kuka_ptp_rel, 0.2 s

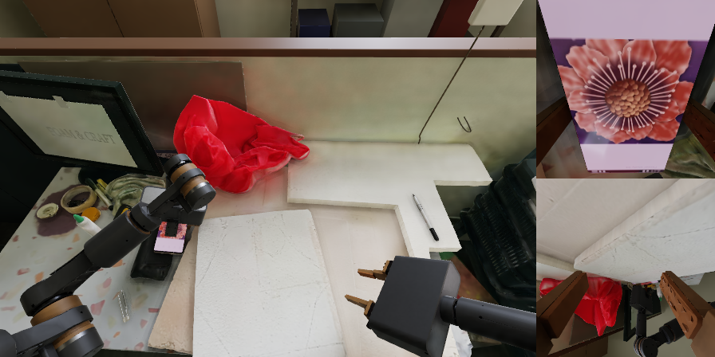R joints 122 -104 57 132 8 -101 -20, 409 -161 128, 40 58 -71, -82 57 1, 50. L joints -146 -98 140 -84 0 120 131, 596 273 28, 6 34 -94, -5 94 34, 71. Base. Camera 271 -1 646, 61 3 -79, 1 -100 -3

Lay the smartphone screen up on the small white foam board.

R: GRIP(49.9)
L: PTP_REL {A1 0.00, A2 0.00, A3 0.09, A4 -0.21, A5 0.03, A6 0.24, A7 -0.10}
L: GRIP(63.1)
